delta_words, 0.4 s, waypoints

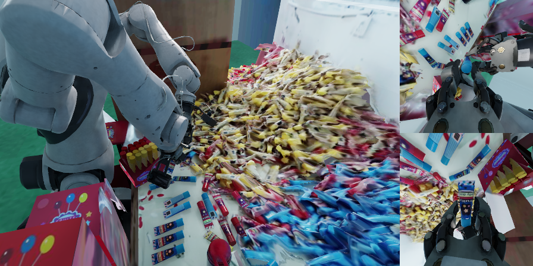R -97 532 547, -3 91 41, -92 -19 35, 34. L -72 493 590, -9 70 -71, -38 -69 -62, 22. Camera 735, 0 60 80, 100 0 0

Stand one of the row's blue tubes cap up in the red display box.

R left 1 up 8 near 9 open 3 L right 0 tipaway 0 close 11
